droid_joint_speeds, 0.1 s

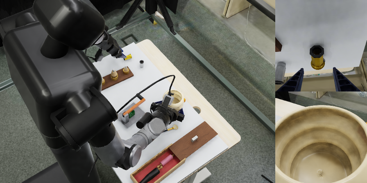R joints -20 -8 25 -52 53 -7 -27, 469 -58 44, 78 44 -45, 49 -87 0, 100. L joints -15 36 -12 -67 48 37 -74, 450 355 49, 51 -10 -86, 19 98 0, 45. Camera -134 -641 1369, 32 47 -83, 83 -56 0

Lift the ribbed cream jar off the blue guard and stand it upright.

[-0.02, 0.14, -0.25, 0.19, 0.04, -0.16, -0.21, 0.44, 0.00, 0.00, 0.01, 0.00, -0.02, 0.01, -0.02, 0.56]
